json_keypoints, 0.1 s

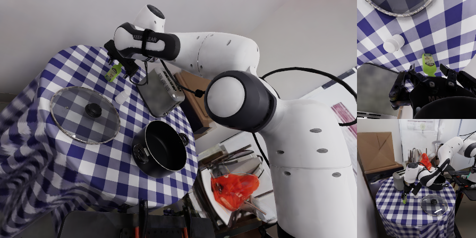R 777 232 72, 21 -14 -97, 45 89 -3, 81. Camera 69 424 512, 64 -62 -45, -14 -67 73
{"arm": {"points": [751.2, 249.0, 187.7, 754.2, 187.2, 73.1, 799.6, 277.8, 70.3]}}

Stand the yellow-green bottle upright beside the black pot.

{"arm": {"points": [758.2, 248.4, 189.0, 767.1, 194.3, 72.9, 805.1, 277.0, 73.0]}}
